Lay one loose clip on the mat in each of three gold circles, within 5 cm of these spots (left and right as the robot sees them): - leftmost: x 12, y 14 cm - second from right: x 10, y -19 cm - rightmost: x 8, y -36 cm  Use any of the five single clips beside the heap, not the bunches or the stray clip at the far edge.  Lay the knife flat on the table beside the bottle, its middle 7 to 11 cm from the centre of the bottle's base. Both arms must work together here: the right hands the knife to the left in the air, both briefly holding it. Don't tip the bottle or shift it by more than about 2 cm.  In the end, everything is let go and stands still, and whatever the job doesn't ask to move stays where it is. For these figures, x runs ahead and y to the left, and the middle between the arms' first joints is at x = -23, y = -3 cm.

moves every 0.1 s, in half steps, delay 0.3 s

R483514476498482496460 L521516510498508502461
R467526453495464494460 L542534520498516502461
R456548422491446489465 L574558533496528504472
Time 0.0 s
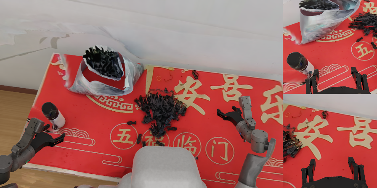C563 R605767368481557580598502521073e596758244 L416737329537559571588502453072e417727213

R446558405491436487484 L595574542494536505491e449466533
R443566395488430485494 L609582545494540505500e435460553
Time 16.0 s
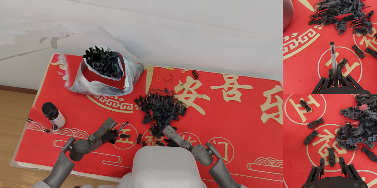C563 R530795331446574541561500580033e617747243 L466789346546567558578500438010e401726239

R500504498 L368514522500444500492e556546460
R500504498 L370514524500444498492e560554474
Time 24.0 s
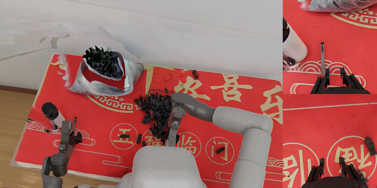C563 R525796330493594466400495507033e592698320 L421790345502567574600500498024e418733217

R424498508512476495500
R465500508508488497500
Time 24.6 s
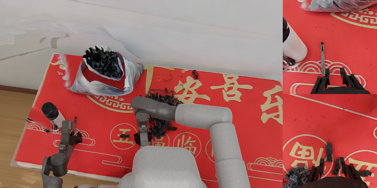C563 R505796331504597474401499484033e569697323 L421790345502567574600500498024e418733217

R505516493
R510530485
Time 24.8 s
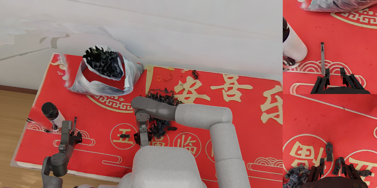C563 R505796331504597474401499484033e569697323 L421790345502567574600500498024e418733217

R510544481
R506548483498500498500
R503538490
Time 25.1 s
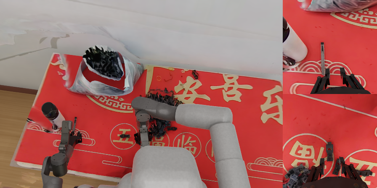C563 R506798331503597475401499484033e570698323 L421790345502567574600500498024e418733217

R497524492
R498512496498500500467
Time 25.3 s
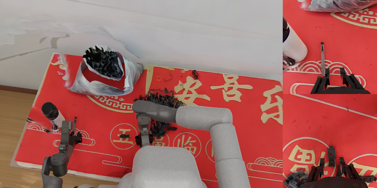C563 R507803330504597475401500484033e570700323 L421790345502567574600500498024e418733217

R498508496498500500467
R500504496498500500479
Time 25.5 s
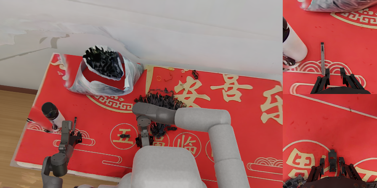C563 R507805329504597474401500484033e569702322 L421790345502567574600500498024e418733217

R500504496500500500485
R500504496500500500485
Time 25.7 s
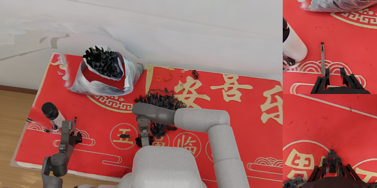C563 R507806329504596474401500484017e569702322 L421790345502567574600500498024e418733217

R500504496500502500485
R500504496
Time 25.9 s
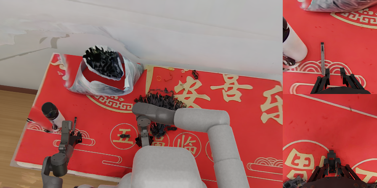C563 R507806329504596474401500484017e569702322 L421790345502567574600500498024e418733217

R500504496
R500504496
R500504496
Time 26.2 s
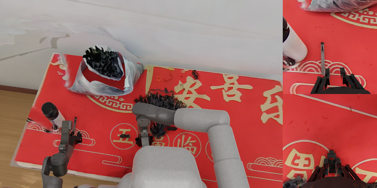C563 R507806329504597474401500484017e569702322 L421790345502567574600500498024e418733217

R502476496
R504450496
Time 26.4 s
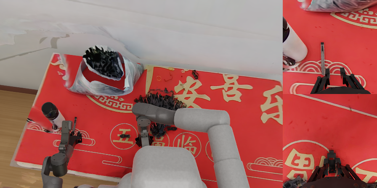C563 R507806329504597474401500484017e569702322 L421790345502567574600500498024e418733217

R549444507500514500490
R594456510500528500490
R630476513500538498490
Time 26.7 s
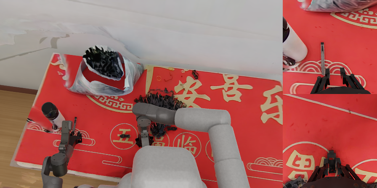C563 R507801328504596473401500485017e572700323 L421790345502567574600500498024e418733217

R636490508500540500490
R640498508500542500490
